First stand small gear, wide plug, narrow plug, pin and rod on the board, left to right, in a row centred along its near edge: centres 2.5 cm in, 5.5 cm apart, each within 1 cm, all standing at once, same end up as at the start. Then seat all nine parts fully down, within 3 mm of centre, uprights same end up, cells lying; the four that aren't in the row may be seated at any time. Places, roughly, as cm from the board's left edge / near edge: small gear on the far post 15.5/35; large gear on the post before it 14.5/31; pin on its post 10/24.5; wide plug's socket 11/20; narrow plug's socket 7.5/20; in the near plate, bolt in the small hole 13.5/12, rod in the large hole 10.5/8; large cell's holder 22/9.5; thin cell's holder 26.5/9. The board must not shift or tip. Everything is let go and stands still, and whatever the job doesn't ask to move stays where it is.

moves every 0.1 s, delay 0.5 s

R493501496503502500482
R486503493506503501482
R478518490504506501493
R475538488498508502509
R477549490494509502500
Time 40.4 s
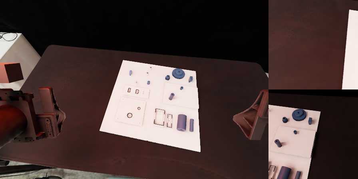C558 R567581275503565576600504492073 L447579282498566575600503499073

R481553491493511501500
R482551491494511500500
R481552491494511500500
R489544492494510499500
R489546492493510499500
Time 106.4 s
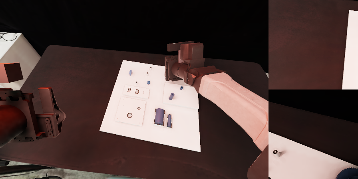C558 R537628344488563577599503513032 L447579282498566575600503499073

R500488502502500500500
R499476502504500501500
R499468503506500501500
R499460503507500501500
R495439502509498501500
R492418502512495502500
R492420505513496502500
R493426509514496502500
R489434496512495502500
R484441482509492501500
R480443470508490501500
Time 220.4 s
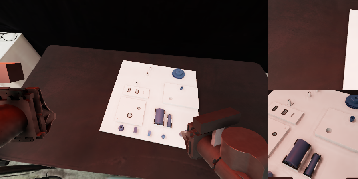C558 R537615273482560578598504520013 L447579282498566575600504499025

R501505499
R501505500
R501505500500501500490
R501503500
hold
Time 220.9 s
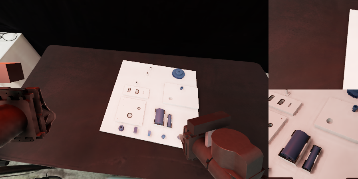C558 R537621272483562577598503519013 L447579282498566575600504499025

R499497502
R499496502
R499496502
R500496502
R500496502
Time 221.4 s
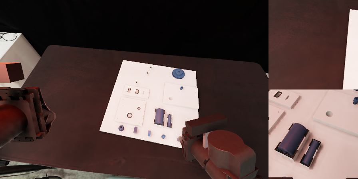C558 R538624271484564575598503518013 L447579282498566575600504499025

R500496502
R500496502
R500496502
R500496502
R500496502
R500496502
R500496502
R500496502
R499496502
R500496502
R500496502
R500496502
R500496502
R500496502
R500496502
R499496502
R500496502
R500497502
R499496502
R499498504
R499499506
R500503505500501500490
R500507502498501499490
R501508501497500499490
R501508501497500499490
R501508501497500499490
R500509500497500499490
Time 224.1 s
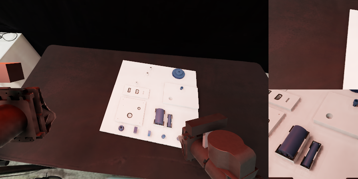C558 R537623272484562577598503518013 L447579282498566575600504499025

R500509500497500499490
R500509500497500499490
R500500500500500500490
hold
hold
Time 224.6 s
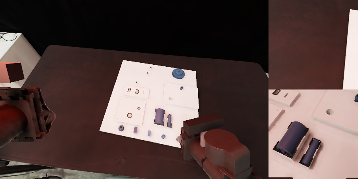C558 R538626272485565575598503517013 L447579282498566575600504499025

hold
R500498501501500500490
R500495501
R500495501501500501520
R500494501502500501520
R499488503504500502518
R498483506506500503500
R497477506508500503500
R497474506509500504500
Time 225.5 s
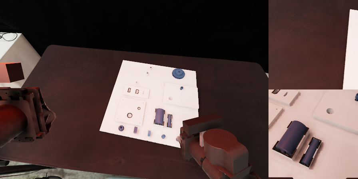C558 R538626272485565575598503517013 L447579282498566575600504499025

R498460505508500503500
R498450505505500502500
R489449500504503502500
R479449498505506504500
R470471489502509504500
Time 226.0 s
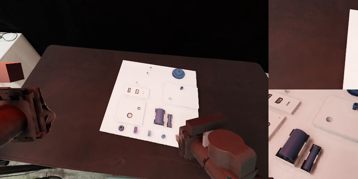C558 R537621274483559579598504518030 L447579282498566575600504499025

R468489485499513503500
R468501484498516502500
R477501491499515502500
R477497491501516503500
R474492488502517504500
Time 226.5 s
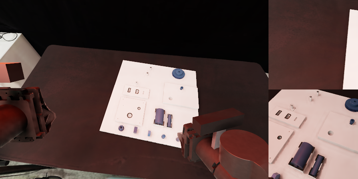C558 R531607270484558580599505516030 L447579282498566575600504499025

R465490485502517505500
R474490491503515505500
R473490492504516506500
R471490488504517505500
R462491485503516506500
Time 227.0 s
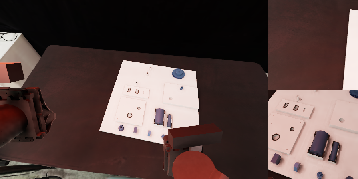C558 R519609261495562578600504504030 L447579282498566575600504499025

R470491492504514507500
R473495495505514508500
R477499494505512506500
R478501494504509505500
R487505497503507503500
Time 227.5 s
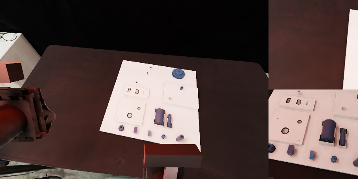C558 R508609253507563577599502489030 L447579282498566575600504499025

R494506501502505502500
R497508501502503500500
R498510500
R499512499500501498500
R501515497499501497500
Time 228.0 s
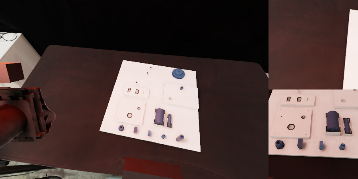C558 R500610250514561578597506477030 L447579282498566575600504499025

R503517496499500496500
R504518496499500496500
R503515496499500496500
R502512496499500496500
R501510497499500497500
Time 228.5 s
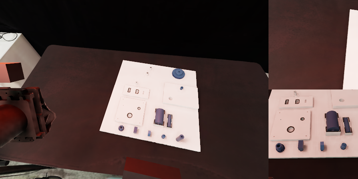C558 R499611251516560578596508474030 L447579282498566575600504499025

R501509497
R501509497499499497500
R502509497499499497500
R502509497499499497500
R502508497499499497500
